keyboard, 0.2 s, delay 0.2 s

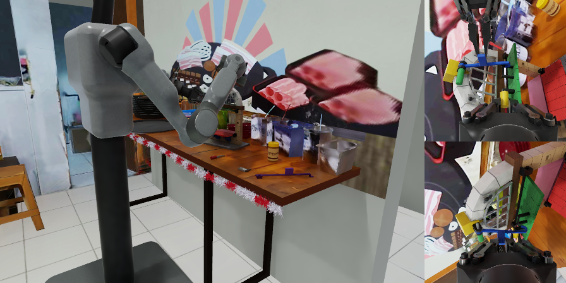R 34 116 1435, -17 40 90, -34 84 -43, 13. L -7 175 1496, 91 39 10, -33 86 -39, 16. Camera 399, 0 25 97, 100 -1 0

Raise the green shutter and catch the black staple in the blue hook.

R> x13 L> f1 x13
